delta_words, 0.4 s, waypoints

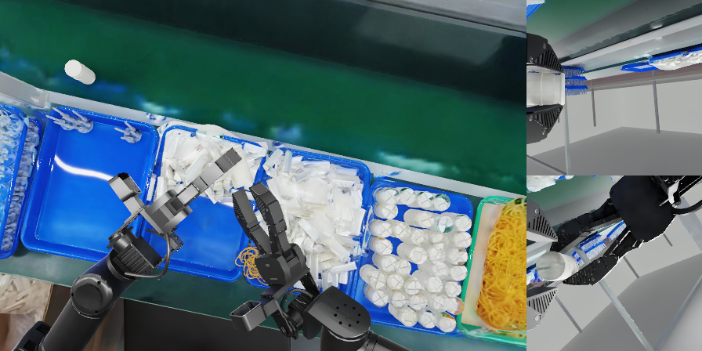R -20 673 -6, -41 -7 91, 54 -82 18, 56. L -48 666 55, 76 3 65, 8 -100 -4, 39. Camera 920, 1 100 3, 100 -1 0

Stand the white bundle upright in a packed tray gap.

R left 5 up 4 away 14 tipaway 0 close 30 L right 1 up 2 near 1 tipaway 0 close 16
